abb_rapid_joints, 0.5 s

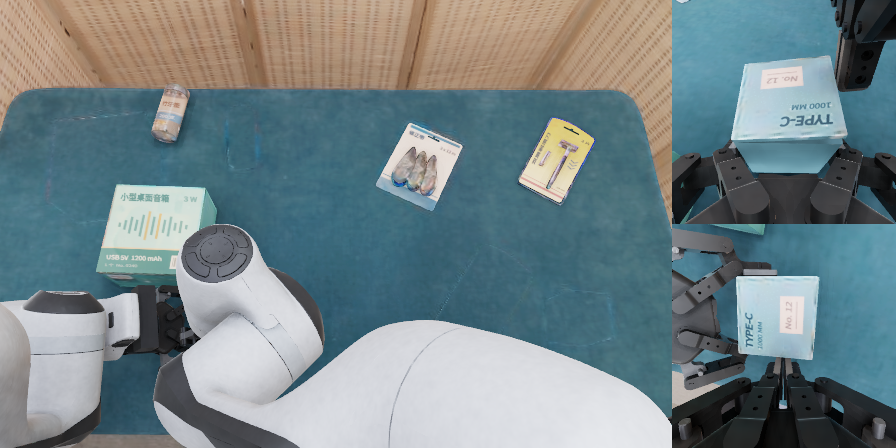R joints 3 20 46 -131 -2 145 -13, 323 180 108, -16 15 -98, 28 -94 -19, 1. L joints -20 12 36 -156 -80 125 118, 356 225 45, 20 -70 -68, -96 -28 0, 66. Camera 243 8 859, 37 2 -93, 8 -100 1
T_ROB_R: MoveAbsJ [3.0,19.6,45.8,-130.9,-2.4,145.2,-12.6], vmax, fine, tool0;
T_ROB_R: g_MoveTo 1.4;
T_ROB_L: MoveAbsJ [-19.7,12.2,36.1,-156.0,-80.3,124.7,117.8], vmax, fine, tool0;
T_ROB_L: g_MoveTo 66.3;

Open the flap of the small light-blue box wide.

T_ROB_R: MoveAbsJ [0.9,18.6,47.3,-126.1,-0.4,139.8,-14.8], vmax, fine, tool0;
T_ROB_R: g_MoveTo 0.0;
T_ROB_L: MoveAbsJ [-19.6,12.4,36.1,-155.9,-80.0,124.4,117.7], vmax, fine, tool0;
T_ROB_L: g_MoveTo 26.3;
